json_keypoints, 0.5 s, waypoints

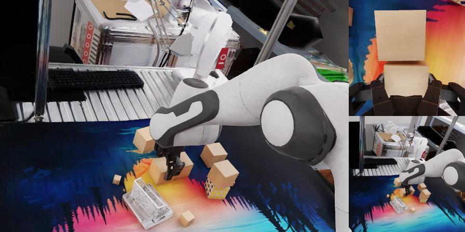R 638 -12 43, 0 -2 -100, -99 -11 0, 57. Camera -23 490 822, 67 -48 -57, -38 -88 29
{"arm": {"points": [638.5, -10.5, 162.7, 676.7, -8.2, 42.6, 600.2, -16.6, 42.8]}}

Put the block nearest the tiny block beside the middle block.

{"arm": {"points": [643.0, -10.9, 161.9, 661.8, -10.7, 42.0, 625.1, -14.7, 41.9]}}
